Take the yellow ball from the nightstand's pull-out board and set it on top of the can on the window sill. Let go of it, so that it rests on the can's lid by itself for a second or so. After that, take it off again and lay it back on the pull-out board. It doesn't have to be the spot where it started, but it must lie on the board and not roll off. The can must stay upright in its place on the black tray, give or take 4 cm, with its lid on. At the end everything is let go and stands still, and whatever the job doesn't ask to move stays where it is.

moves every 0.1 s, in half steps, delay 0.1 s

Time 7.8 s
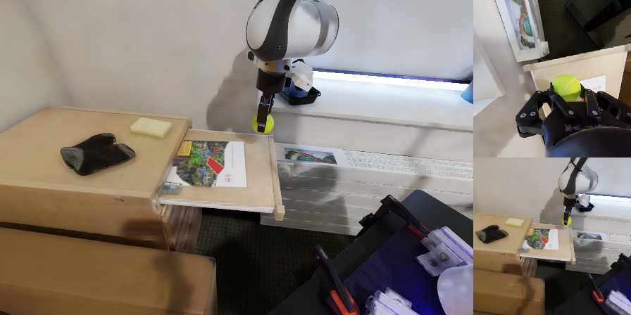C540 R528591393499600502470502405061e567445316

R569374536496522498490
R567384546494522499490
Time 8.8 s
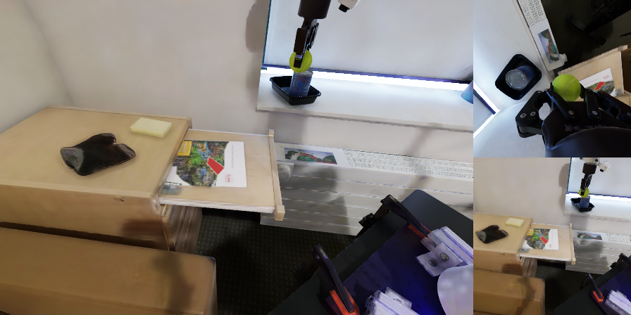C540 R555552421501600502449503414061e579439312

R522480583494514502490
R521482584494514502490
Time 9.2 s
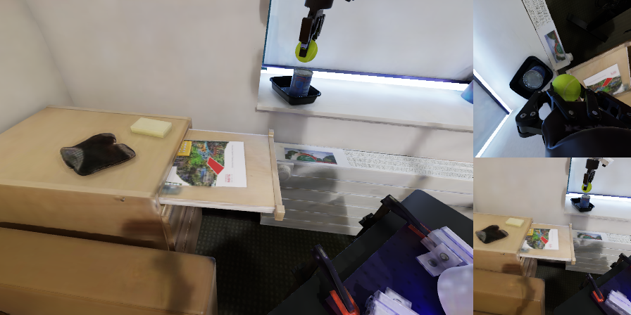C540 R561548433501600502444502417061e580444319

R519492591494514502490
R515500589494510502490
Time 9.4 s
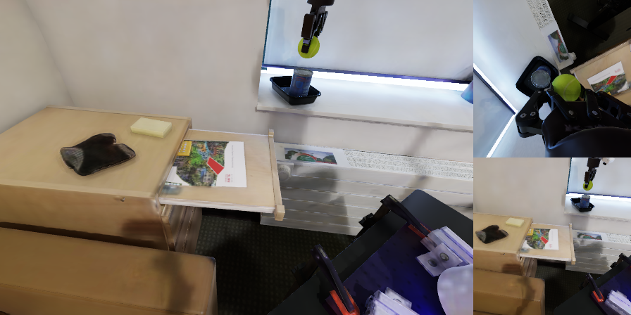C540 R564547439501600502442502419061e580448323

R509506583494508502490
R502510574495504504490
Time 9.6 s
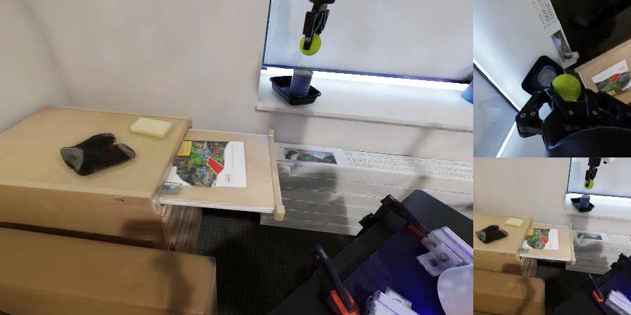C540 R567547445501600501440502420061e581452328

R494508555
R489510546
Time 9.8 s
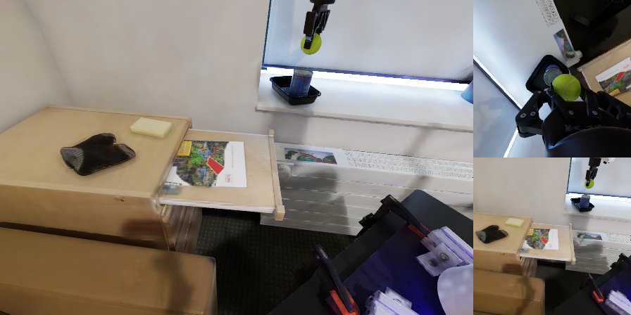C540 R568548450501600501439502421061e581456331

R487510537
R484510531
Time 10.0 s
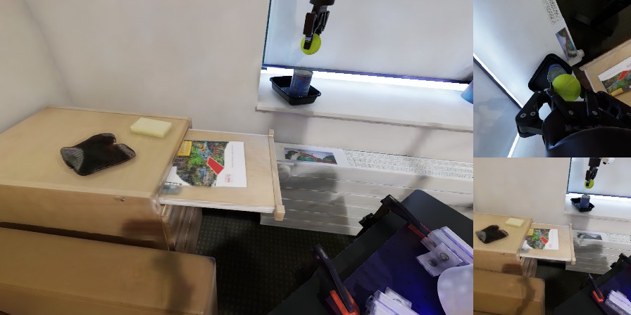C540 R569548452501600501439502421061e581459333

R486510527
R485510523
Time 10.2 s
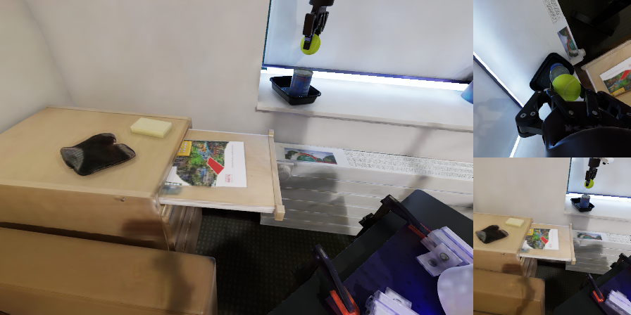C540 R569549454502600501439502421061e581462335

R484506516
R482508513
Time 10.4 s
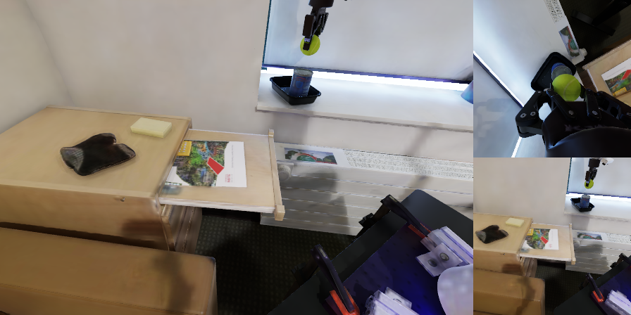C540 R570550456502600501438502421061e581464336

R482508513
R481510511
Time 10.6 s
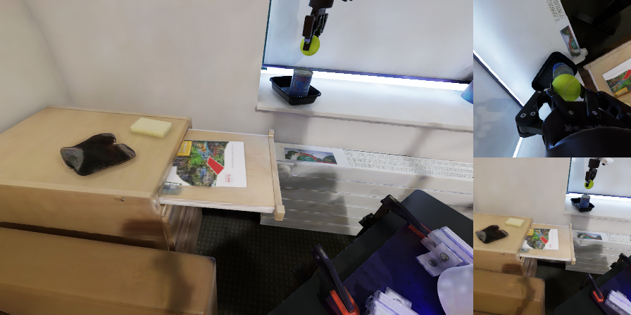C540 R570551457502600501438502421061e581465337

R481508508
R480506504
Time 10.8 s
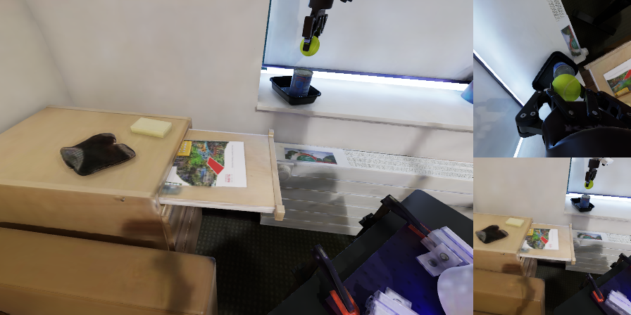C540 R570551458502600501438502421061e582467338

R478502502
R477500498
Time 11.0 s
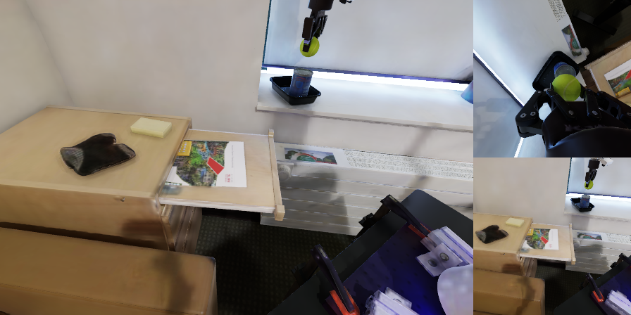C540 R571552458502600501438502421061e582467338

R477498498
R476498496
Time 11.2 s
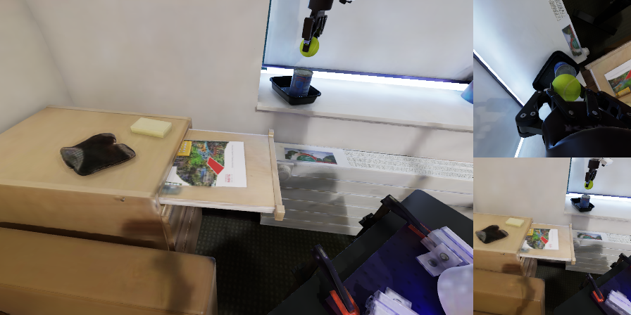C540 R571552458502600501438502421061e582468339

R478500495495496504490
R478500495
R478500495
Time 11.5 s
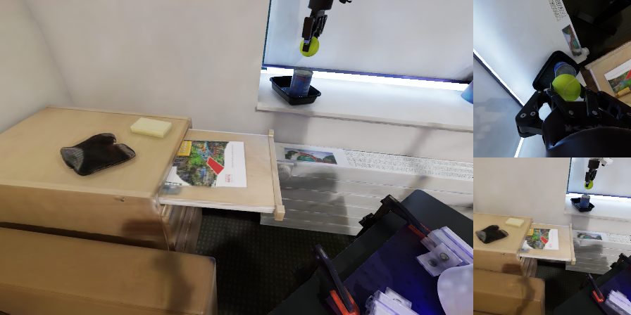C540 R571552458502600501438502421061e582468339

R479500497
R479500497
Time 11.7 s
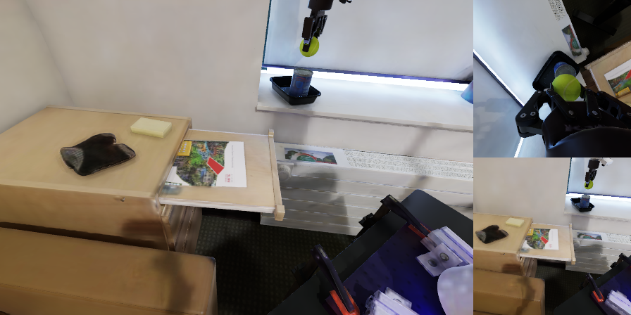C540 R570552458502600501438502421061e582468339

R479500497
R479500497
R478518487
R481536480
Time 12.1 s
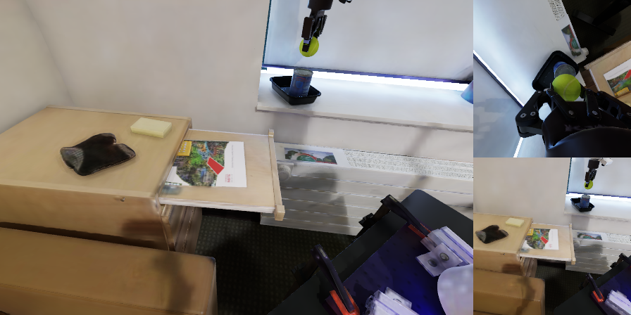C540 R570552458501600500439501421061e581468339

R483534480
R483542483
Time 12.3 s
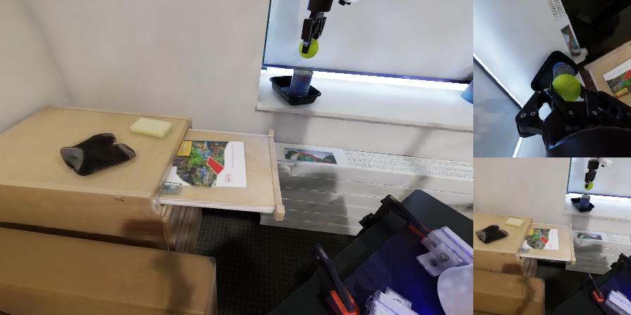C540 R570555457501600499439500421061e581468339

R483542486
R483542488
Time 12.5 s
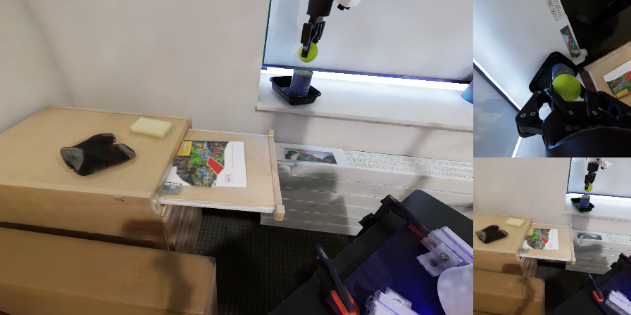C540 R570557456501600499439500421061e581468339

R484532490
R484526493
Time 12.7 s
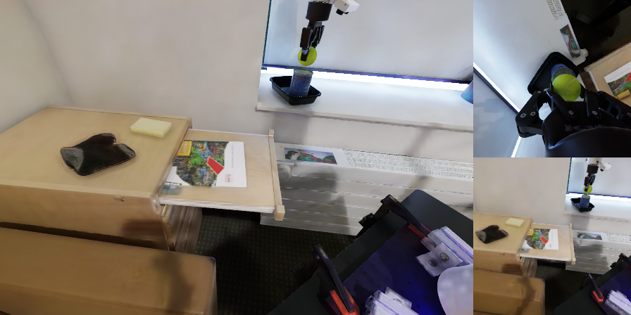C540 R570560456501600498439499421061e581469339

R484522493
R483522496
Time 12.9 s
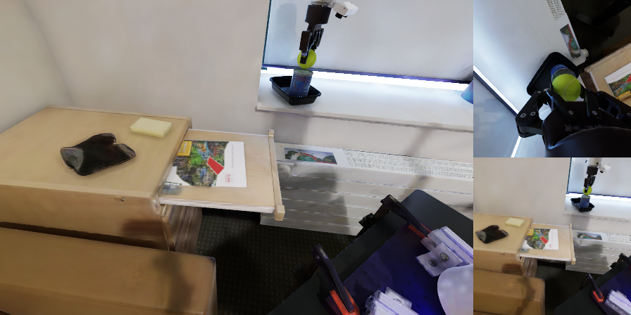C540 R570561455501600498439499421061e581469339

R483522496
R483524496
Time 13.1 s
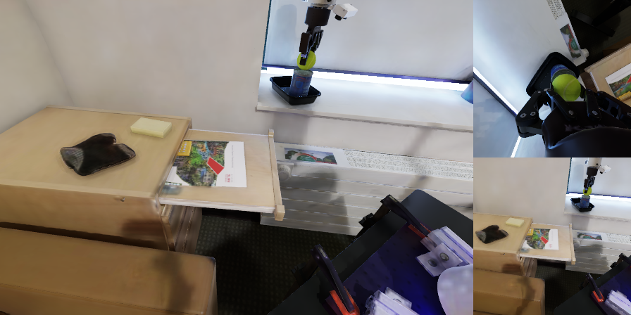C540 R570563455501600498439499421061e581469339

R483524496
R483518496
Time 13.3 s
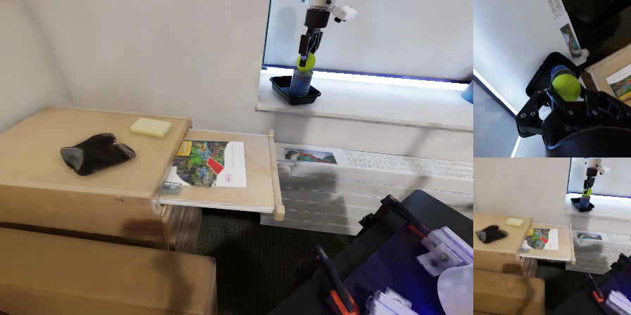C540 R570564455501600498439499421061e581469339

R483512496
R483508496503500503530
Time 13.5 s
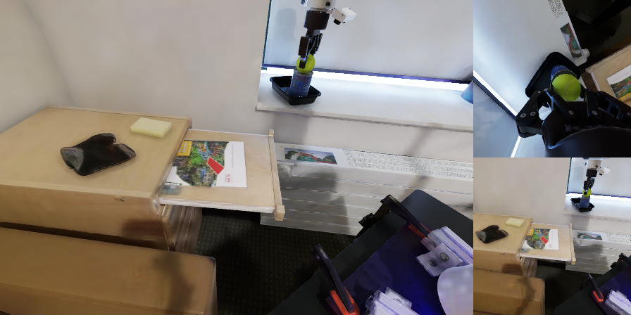C540 R570565455501600498439500421061e581470339

R483508496503500503530
R486506493501498502530
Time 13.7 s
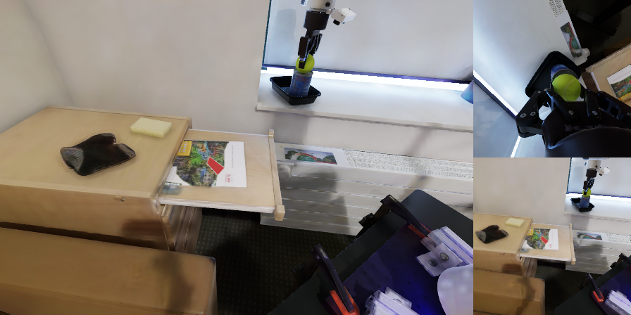C540 R569565456500600499439500421068e581470339

R489504493501498502522
R491500495501500502512
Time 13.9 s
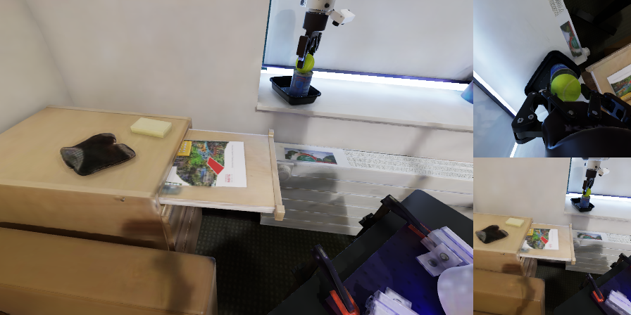C540 R569566455500600499439500421087e581470339

R493500495
R493498495
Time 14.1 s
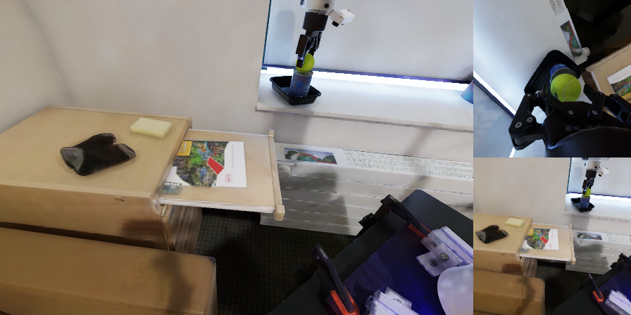C540 R569566455500600499439500421090e581470339

R493498495
R493498495
R493498495
R493498495
R493498495
R495500494
